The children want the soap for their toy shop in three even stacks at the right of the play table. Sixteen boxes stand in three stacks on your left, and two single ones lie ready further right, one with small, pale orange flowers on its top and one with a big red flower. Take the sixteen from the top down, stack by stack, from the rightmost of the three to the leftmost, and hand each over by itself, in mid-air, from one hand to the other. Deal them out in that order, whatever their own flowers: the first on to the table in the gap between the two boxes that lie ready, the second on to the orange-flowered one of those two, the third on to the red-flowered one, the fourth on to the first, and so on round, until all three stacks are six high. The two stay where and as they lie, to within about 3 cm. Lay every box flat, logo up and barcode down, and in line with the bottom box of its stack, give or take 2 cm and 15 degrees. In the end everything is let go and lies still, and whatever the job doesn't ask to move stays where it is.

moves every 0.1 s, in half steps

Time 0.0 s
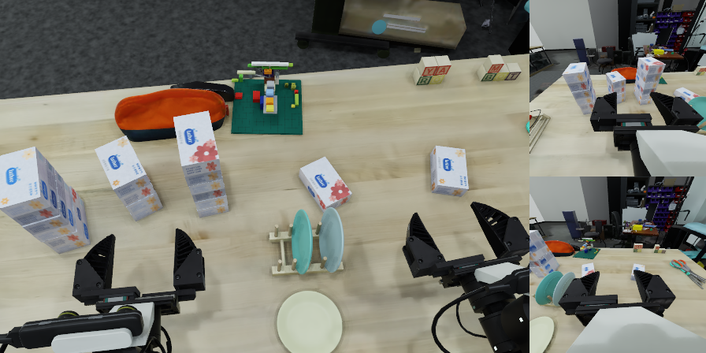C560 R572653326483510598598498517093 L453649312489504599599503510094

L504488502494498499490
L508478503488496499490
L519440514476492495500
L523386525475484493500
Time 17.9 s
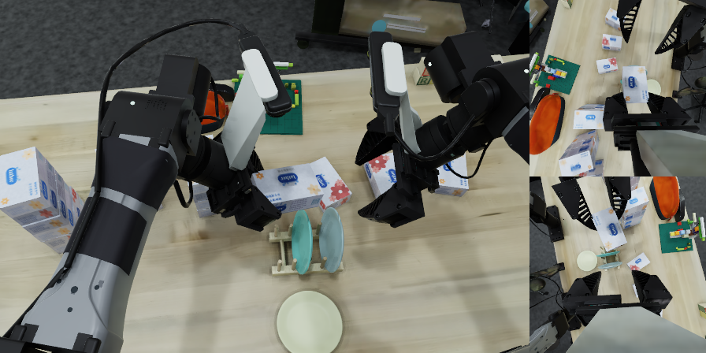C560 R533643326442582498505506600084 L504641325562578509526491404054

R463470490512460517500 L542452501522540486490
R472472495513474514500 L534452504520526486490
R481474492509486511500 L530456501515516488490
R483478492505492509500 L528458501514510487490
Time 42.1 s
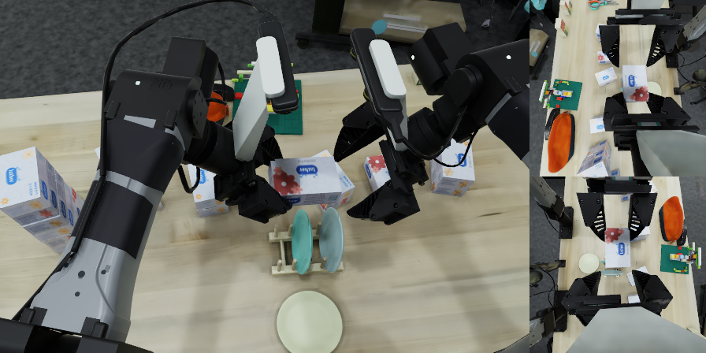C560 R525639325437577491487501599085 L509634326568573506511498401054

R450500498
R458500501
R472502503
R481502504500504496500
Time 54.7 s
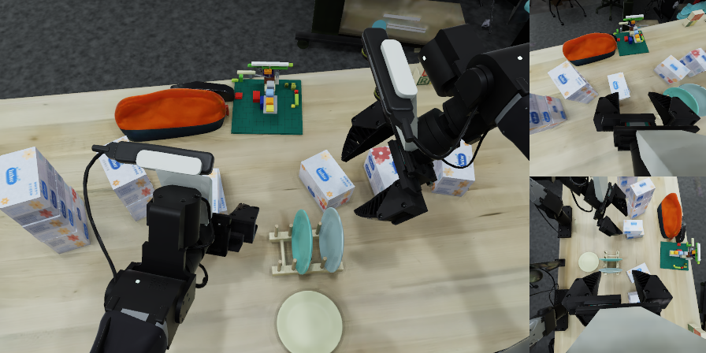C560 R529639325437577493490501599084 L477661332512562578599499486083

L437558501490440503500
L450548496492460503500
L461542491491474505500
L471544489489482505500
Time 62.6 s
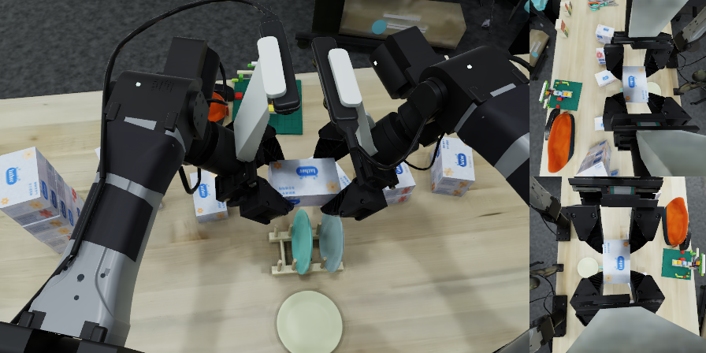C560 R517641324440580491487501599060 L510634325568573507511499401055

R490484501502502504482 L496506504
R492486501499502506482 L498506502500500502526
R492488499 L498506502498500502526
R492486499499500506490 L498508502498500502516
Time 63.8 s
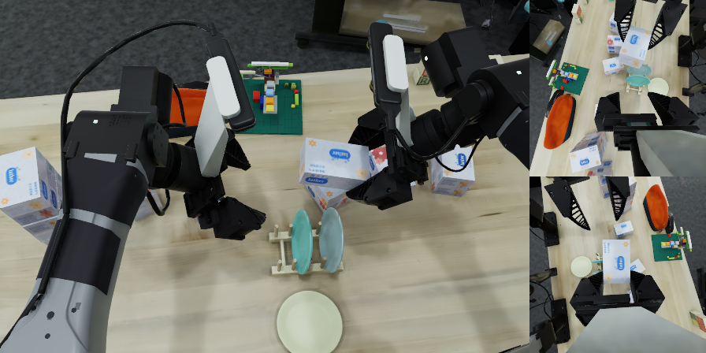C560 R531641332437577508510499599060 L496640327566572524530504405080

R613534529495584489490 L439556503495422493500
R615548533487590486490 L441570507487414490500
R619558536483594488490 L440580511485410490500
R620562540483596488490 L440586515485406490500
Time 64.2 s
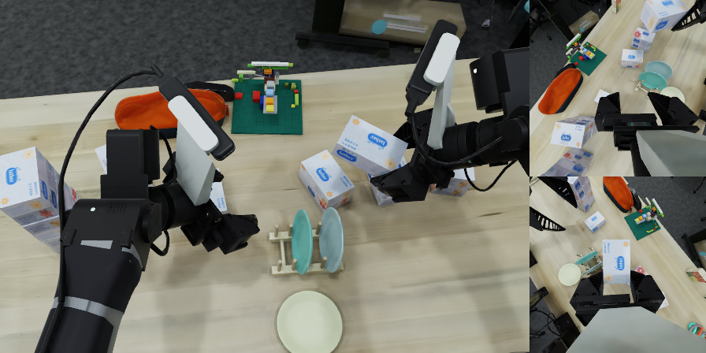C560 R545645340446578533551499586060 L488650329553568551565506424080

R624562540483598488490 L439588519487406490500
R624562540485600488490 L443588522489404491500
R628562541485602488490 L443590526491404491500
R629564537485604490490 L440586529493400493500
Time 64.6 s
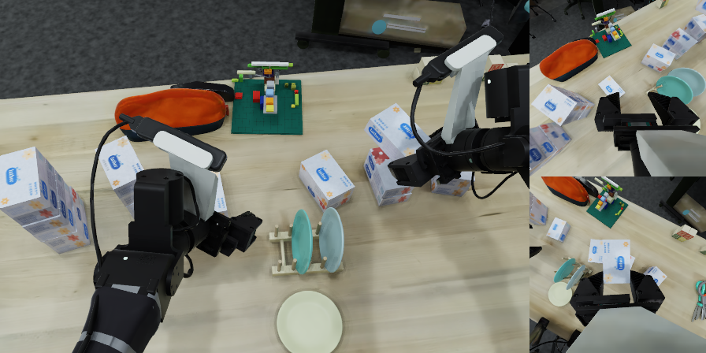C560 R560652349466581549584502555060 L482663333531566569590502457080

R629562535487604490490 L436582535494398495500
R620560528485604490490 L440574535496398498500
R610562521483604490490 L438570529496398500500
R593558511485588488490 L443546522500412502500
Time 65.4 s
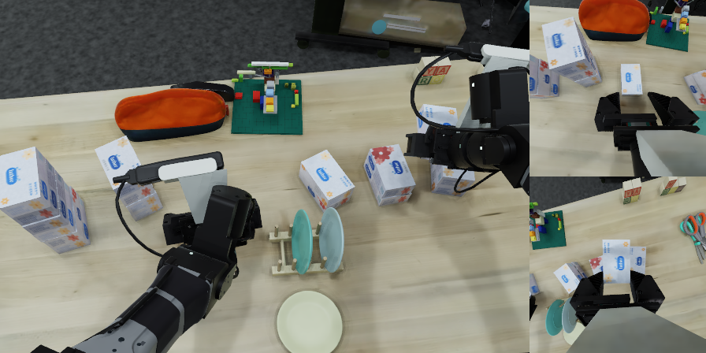C560 R577661356500586552599505490060 L473679336484568571598502521080

R534510498498514486490 L492474521510488501500
R532512498498510486490 L496478522508492501500
R530510497498508484490 L498480518506494503500
R528506497500506486490 L498484516506494503500
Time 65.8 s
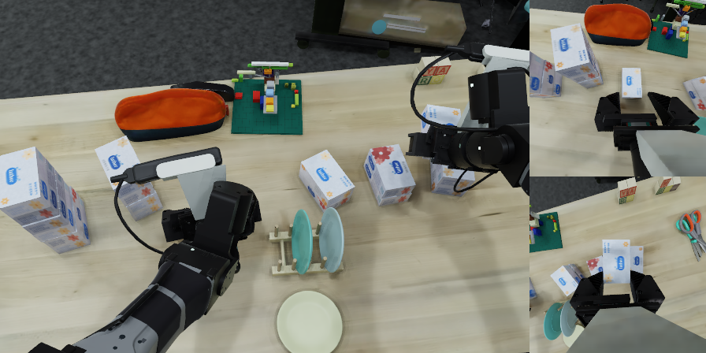C560 R579662356504586551599503487060 L473677338481566573597501524080

R523506497499504488490 L499492508
R515506496499502492490
R509508495
R505508494
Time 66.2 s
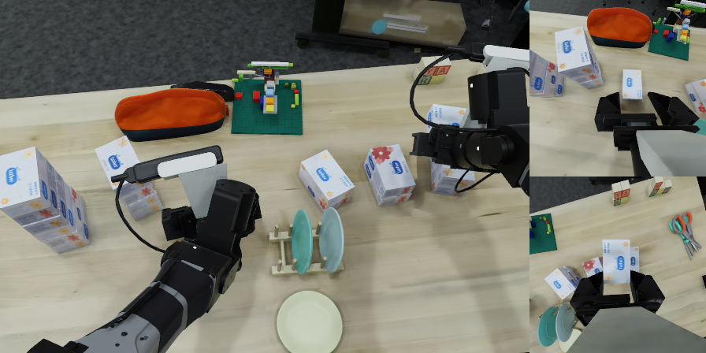C560 R581662356509585551599499485060 L472676339479565573597502526080

R501508494
R500504496
hold
hold
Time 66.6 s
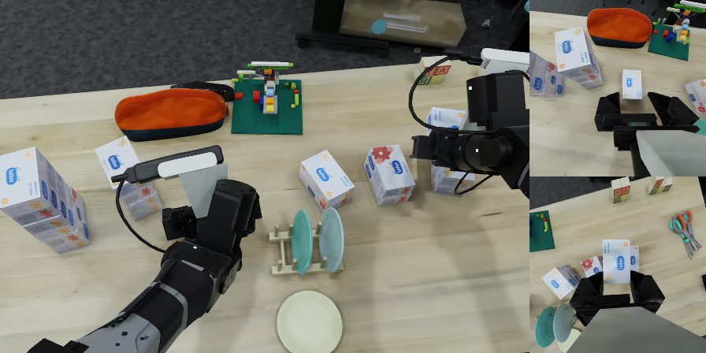C560 R582663356509586551599498485060 L473676339479565573597502526080

hold
R518502500 L500512502500504498500
R538508502 L500524504500508498500
R556528500502500504490 L496548504496508500500
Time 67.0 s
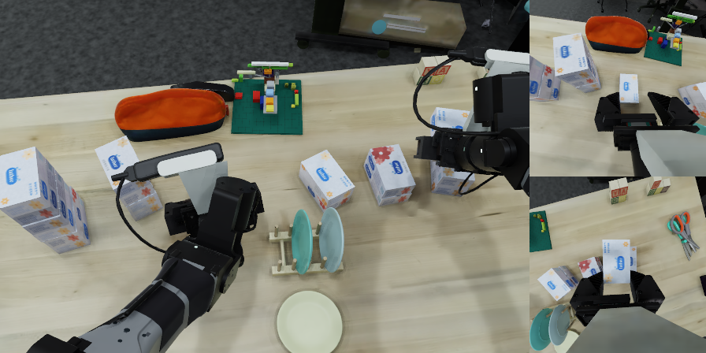C560 R586664357510585552599498485060 L474674342482561577597498525080

R566546500 L490576497490510503500
R545558495499496506490 L483588488483506504500
R519560494497492506490 L484582484483506504500
R496552496495490506490 L486562484488506503500
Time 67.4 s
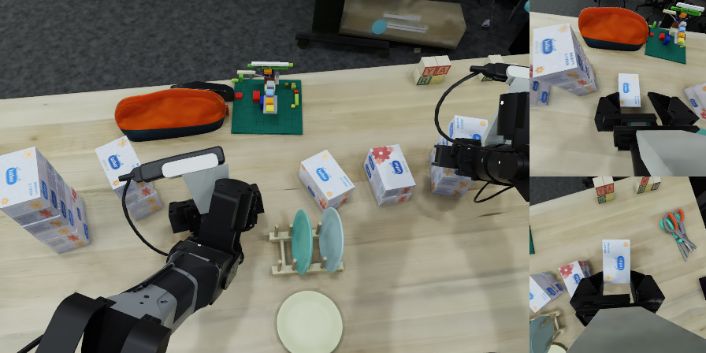C560 R595672357511584553599498483060 L474682345483561577597497523080

R491542495495492506490 L486550482488504503500
R492524499497496506490 L485548474485504504500
R494512499497498506490 L487546472485504504500
R496508502 L487546472486504502500
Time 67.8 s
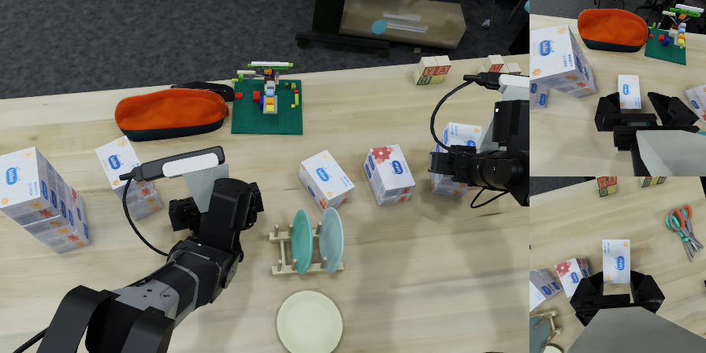C560 R594675356510585552599498485060 L474682346483561578597498523080

R496506502 L487544472486504502500
R496506502 L487544472486504502500
R496504502 L487544472486504502500
R498502502 L487542472486502502500
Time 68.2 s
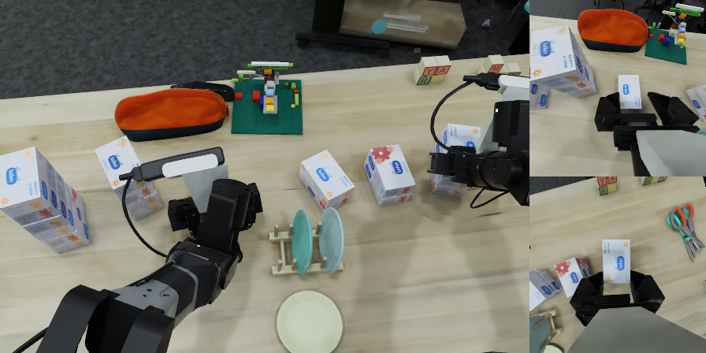C560 R594676356509585552599499485060 L474682346483560578598498522080

L489540473486502502500
R498500502500498502531 L489538473486500502462
R498498502500498500531 L489536475486500500462
R500498502500500500520 L501534476488502497483
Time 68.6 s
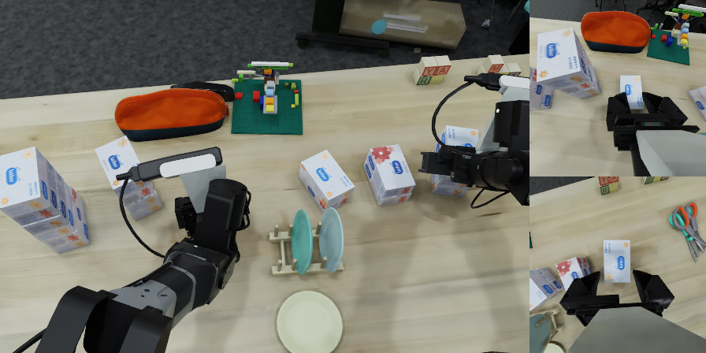C560 R593676356507585552599500486090 L472682346482560578597500523044

L503536476486502498500
R500488498 L503528474486502498500
R501480494 L503518474488502499500
R498454484 L505494472488506499500
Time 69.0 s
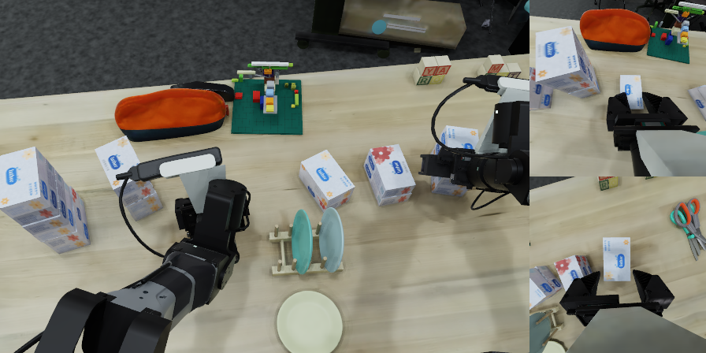C560 R593677354507587549599500486090 L472682345483562577598500522043

R496426479 L507472473488512499500
R495396475512500499500 L513446475492526499500
R495378477516500498500 L519422488498540496500
R487380472514500498494 L528400497504554496500
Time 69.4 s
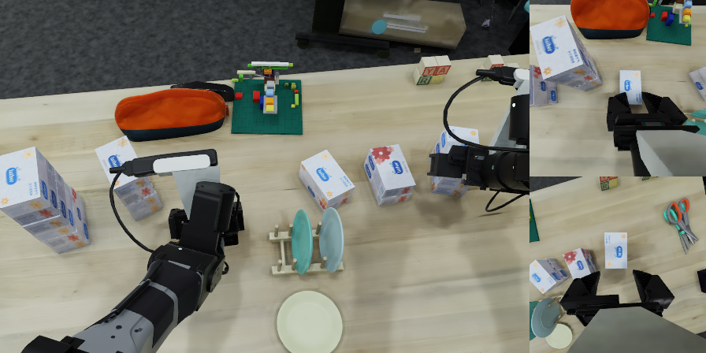C560 R593665348507588548599500486089 L472682336492573568599502510043

R479388471512500499494 L537378508513562495500
R459406469512488499500 L548356520521566494500
R439418471512478499500 L554344524525570495500
R421432469512456499500 L556346518525570495500
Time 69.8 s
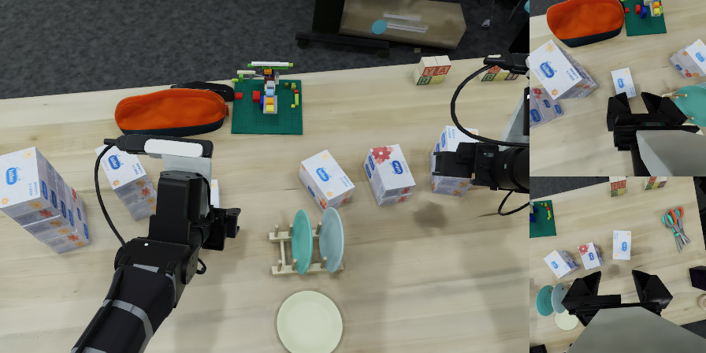C560 R586653342503587550600500494085 L475673333513577562598498482043

R411440472514436500500 L557348513525572495500
R403446469514420502500 L557350509527572495500
R395448468514412504500 L559348509529572495500
R387452469514408504500 L562352505530572497500
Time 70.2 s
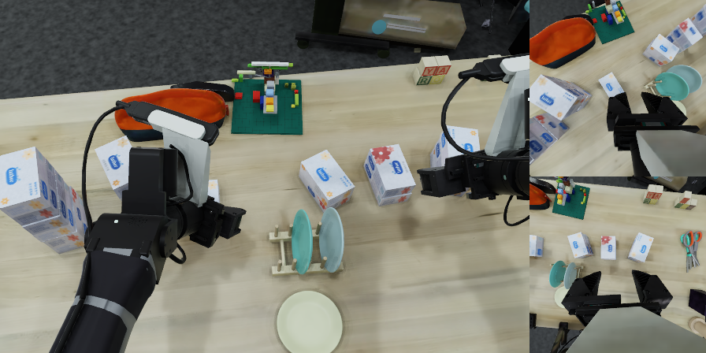C560 R573648337484585549596501529085 L481660330535578552588492453043

R383454469513406506500 L562360503530570497500
R381458466513404506500 L564374501528570499500
R383464469513404508500 L564382499526568499500
R381474468511404509500 L568388500528568497500
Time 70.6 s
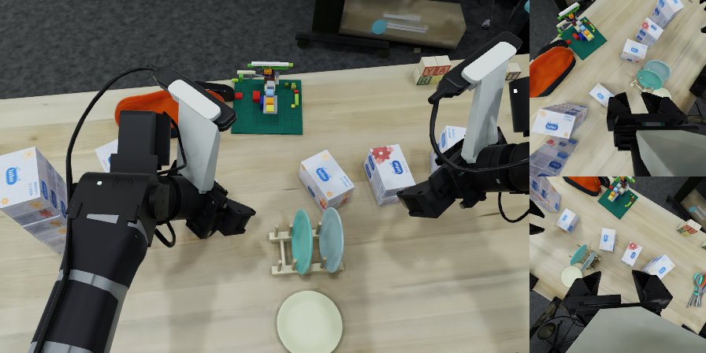C560 R556643332461583539573502569084 L489649327551577537569489428043

R381476468511404509500 L575392498528570497500
R383478469511404511500 L581404499528570497500
R387478471511406511500 L587412500529570495500
R402480475511408513500 L580428503529570495500
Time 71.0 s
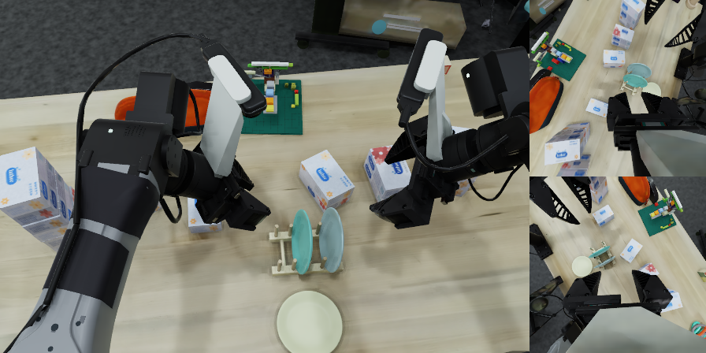C560 R539642328445582515534505594084 L500641325561577518542487410043

R414480478510408515500 L572438504529568495500
R436482483510424515500 L555446508529556495500
R449482488512438515500 L543450511529546493500
R467482488513460514500 L531450512529532493500
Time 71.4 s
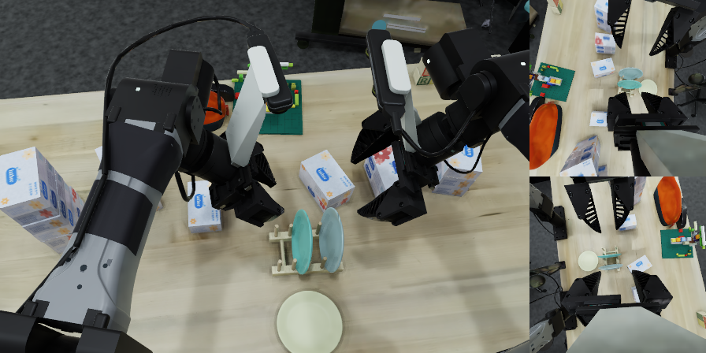C560 R531641327440580496499505600084 L506640325565576503519488403043

R475482491511474511500 L523452511527520493500
R481484490505486509500 L519454506523514493500
R483488490501490506500 L519456506521510492500
R485492488499494506500 L519456506519508494500
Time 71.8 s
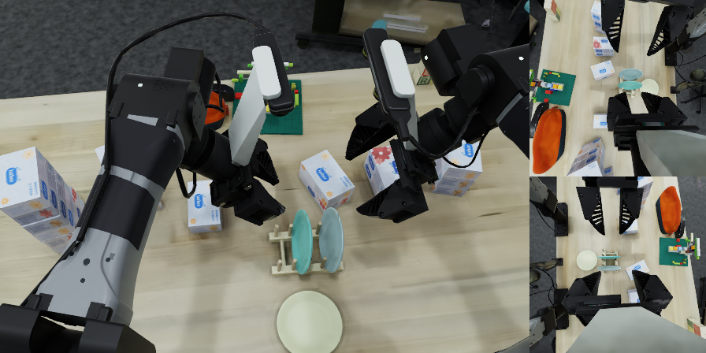C560 R530640327439579495492501600084 L507639325565576502514491401043

R487492488499494506500 L517456506519508494500
R489494491 L513462506517506494500
R495496493 L508474503511504495500
R496498496 L504482500508502497500
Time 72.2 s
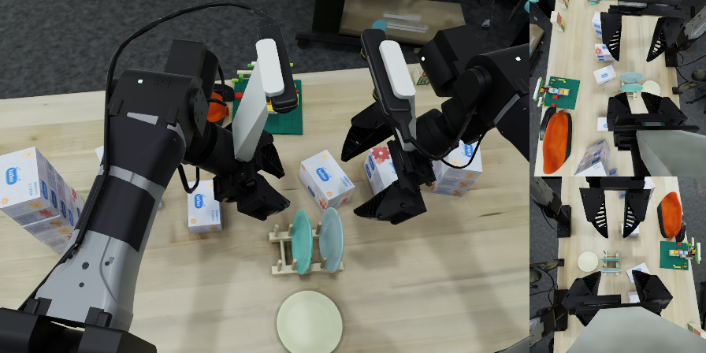C560 R529639326437577493490501600084 L509636326567574504511495401043

L502484500506500499500
L500488498
L500490498
L500494498
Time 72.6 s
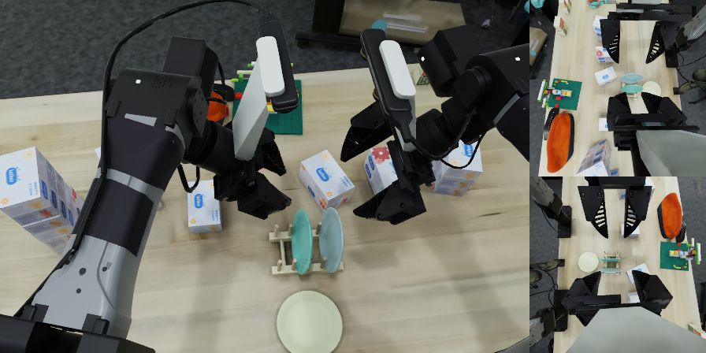C560 R529639325437577493490501599084 L509634326568574506511498401043

hold
hold
hold
hold
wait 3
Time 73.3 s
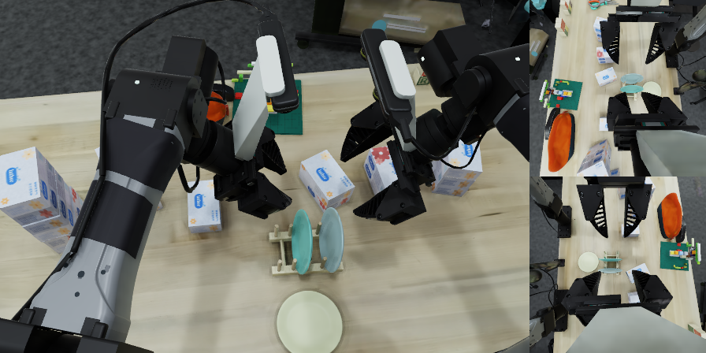C560 R529639325437577493490501599084 L509634326568573506511498401043

hold
hold
hold
L488500501500500502540
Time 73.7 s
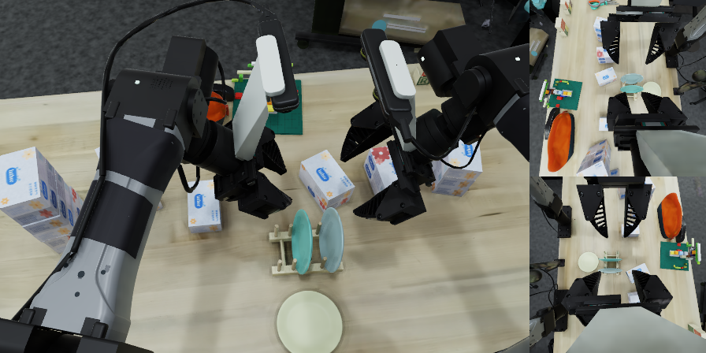C560 R529639325437577493490501599084 L509634326568573506511498401054

L478498499500500502540
L452514497500492500519
L430530500504484498500
L414554494502460496500
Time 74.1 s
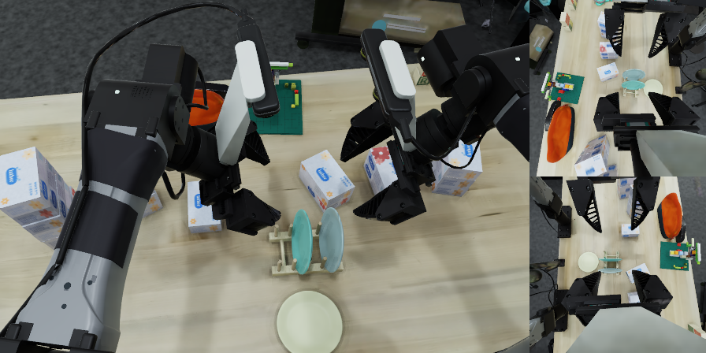C560 R529639325437577493490501599084 L502636326567573513518501402083

L419572489498442496500
L424582481491428493500
L424590481485416490500
L421602485481410490500
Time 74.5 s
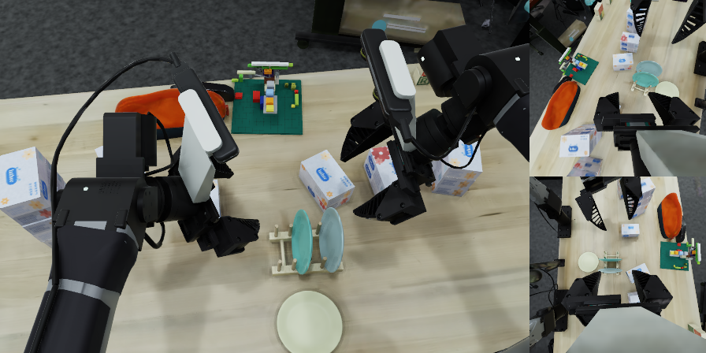C560 R529639325437577493490501599084 L491645326561567542550509414083

L419612487477406489500
L418618495479404490500
L415622500479400490500
L417622505481398492500
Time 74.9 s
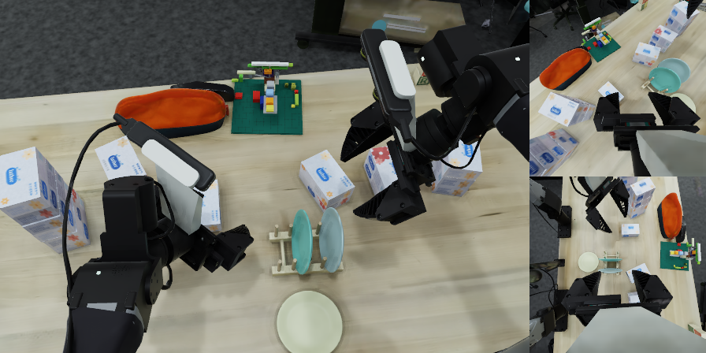C560 R529639325437577493490501599084 L481659326542563566582505443083

L420622509483398492500
L428610514485398494500
L430600516486396496500
L436582513488410499500
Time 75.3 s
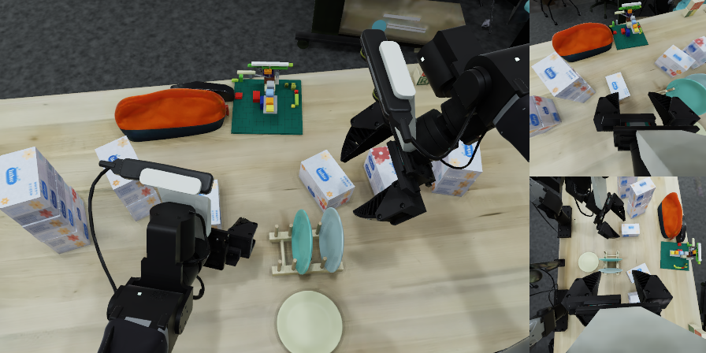C560 R529640325437577493490501599084 L477670330516562577598499481083

L435568505488422503500
L440548497491444505500
L452534495493464507500
L462524494495476507500
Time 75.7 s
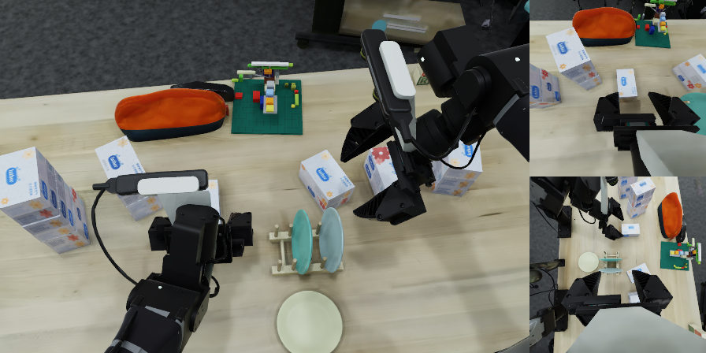C560 R529639325437577493490501599084 L472674331498564577600497505083

L473526491495486507500
L479526492493490507500
L479528490493492507500
L483528488493494507500
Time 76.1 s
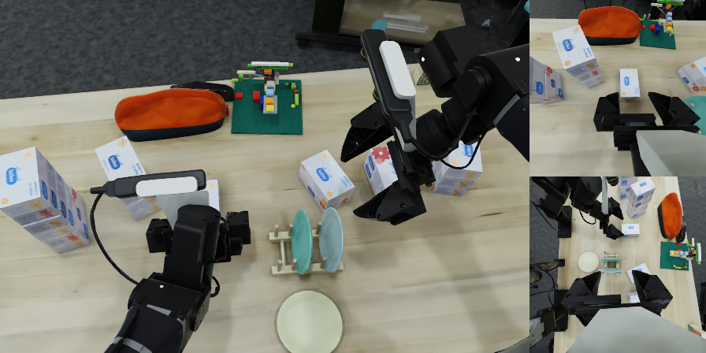C560 R529639325437577493490501599084 L470676331494564576600499509083

L487520490495496506500
L493510495
hold
hold
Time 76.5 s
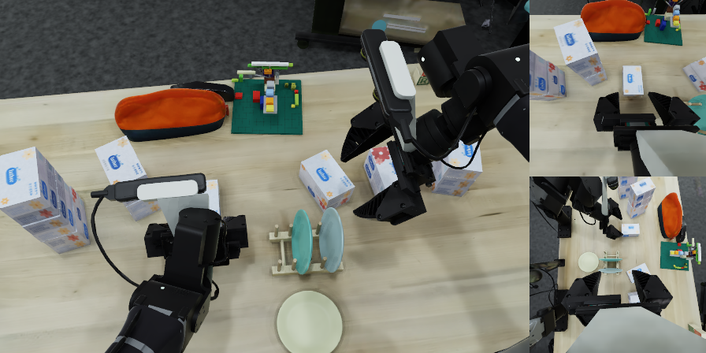C560 R529639325437577493490501599084 L469677330492565575599501510083

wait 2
L501512508
L500522514498498500500
L498542520
L497550524
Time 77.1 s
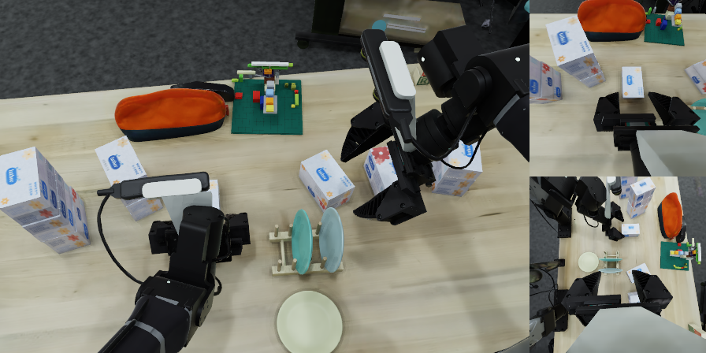C560 R529639325437577493490501599084 L470681333492565576599501510083

L498548522
L492546515
L491532511
L493522507
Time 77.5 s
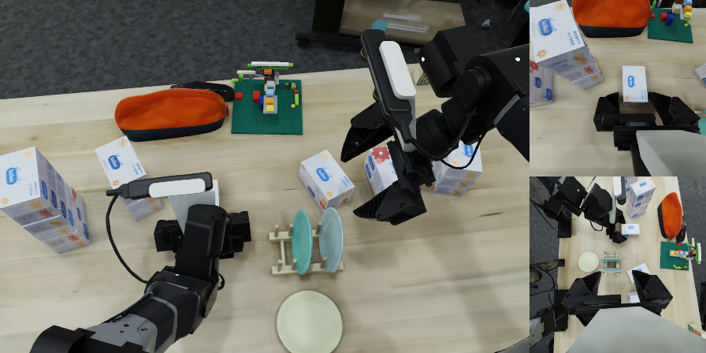C560 R529639325437577493490501599084 L470688336491565575599501512083

L498512504
L498506502
L498502502500502498495
L498500502500500498495
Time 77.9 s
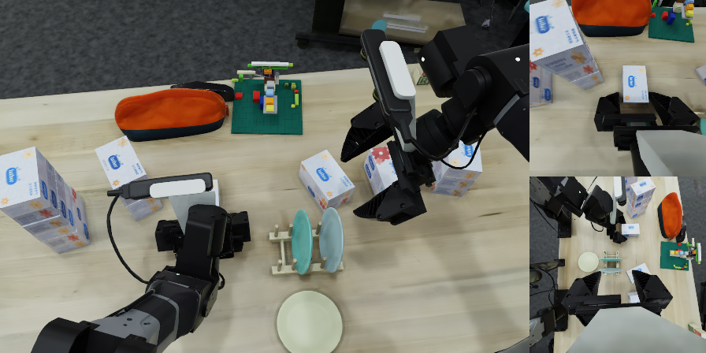C560 R529639325437577493490501599084 L470688336491565575599501512080

L498502500498502498461
L498502500498502500463
L498502500498502500483
L500502500498502500486
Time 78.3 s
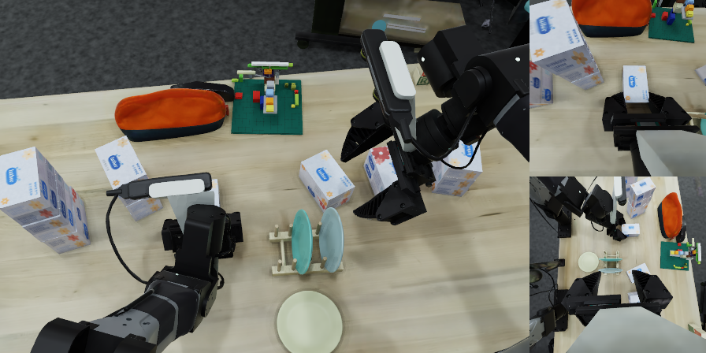C560 R529639325437577493490501599084 L469688336491565575599501512056

L500502500498500500487
L498502500498500500487
L498488498
L500474498
L509434495500512498490
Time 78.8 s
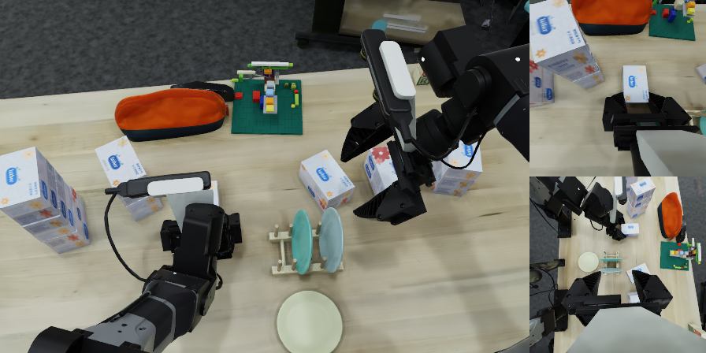C560 R529639325437577493490501599084 L469688335491568573599501511056

R500498500 L517402496502524498490
L532366502508548497490
R502498500 L550336518515570494490
L568318524521584492490
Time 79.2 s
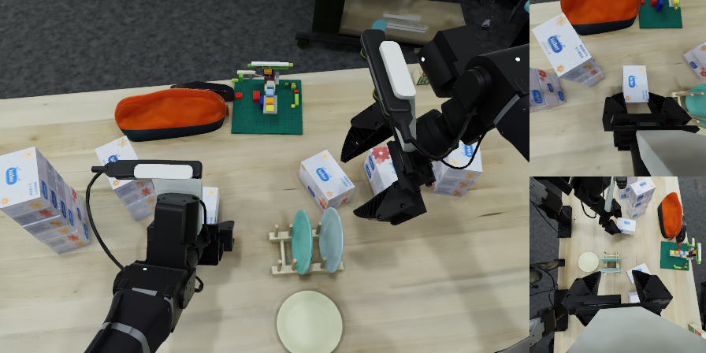C560 R529639325437577493490501599084 L469676329505576565600500492056

L582318519521594494490
R502496502 L596330507521600494490
R502496502500502498500 L600334501521602494490
R502496504 L607342500523602495490
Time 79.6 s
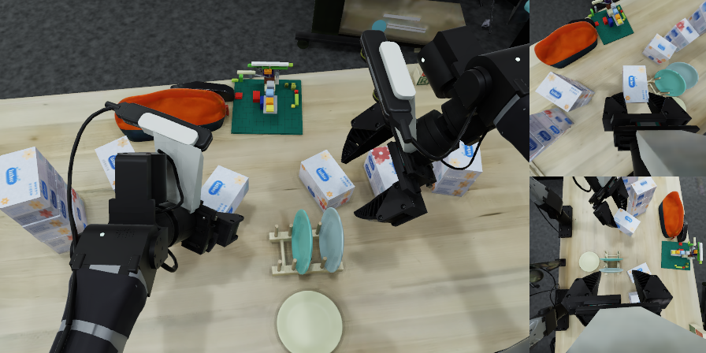C560 R529640325437577492490502599084 L480656327535577553587495450056

R502494504 L611356499521602494490
R502494504 L619372497523600495490
R500492504 L625386496523600495490
R500492504 L623410496523600495490
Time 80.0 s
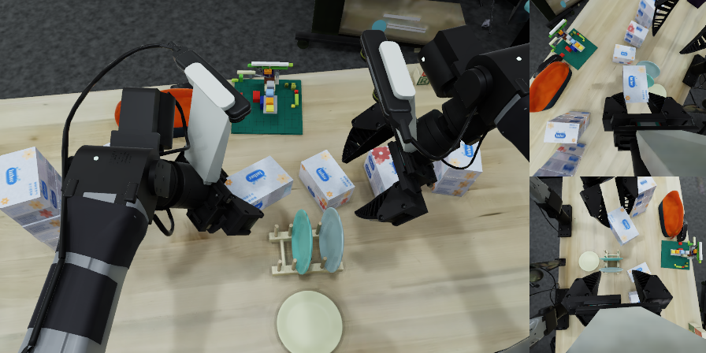C560 R529639325438578493490501599084 L495642325556578528555491417056

R500494504 L611430499523598493490
L586450504523580493490
L568460504523566491490
L548462503523544491490
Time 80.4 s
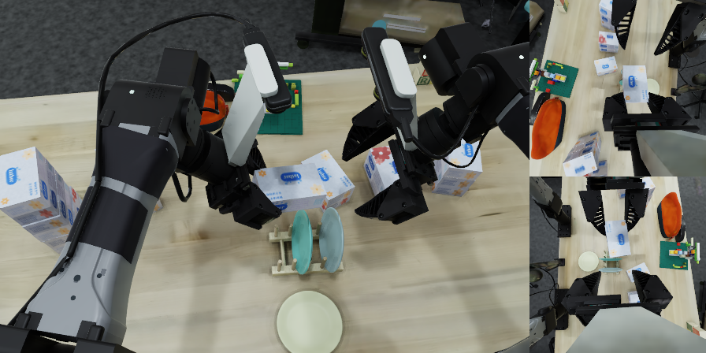C560 R529639325437578493490501600084 L505639325563578507521491403056

L538462504521528488490
L530464501517516490490
L528466499511512489490
L528468499511510489490
